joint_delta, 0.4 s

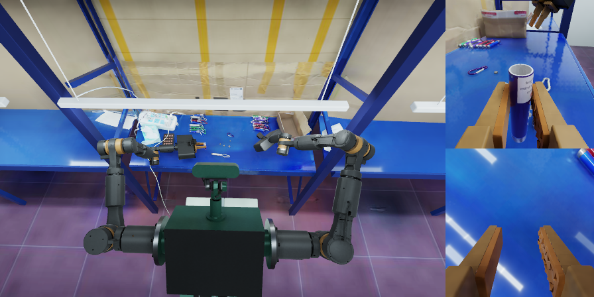R joints 65 75 120 89 87 -10 -142, 585 -209 86, 42 32 -85, 67 -74 6, 22. L joints -67 84 89 -89 -92 -77 -22, 565 107 82, 21 -97 -14, -98 -21 1, 12. Camera -168 -45 1219, 53 3 -85, 3 -100 -2

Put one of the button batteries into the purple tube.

R365674679271529311495499 L500500500500500500500488
